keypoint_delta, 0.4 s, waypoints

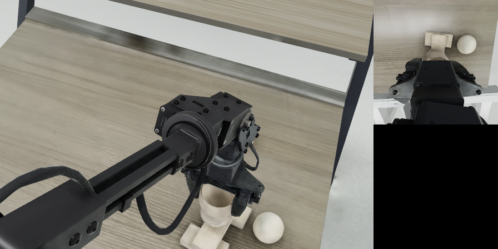R 39 500 269, 0 100 -1, 90 0 -43, 48. Camera 593, 0 80 61, 100 0 0

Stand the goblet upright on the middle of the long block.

R502506495542499482460499521
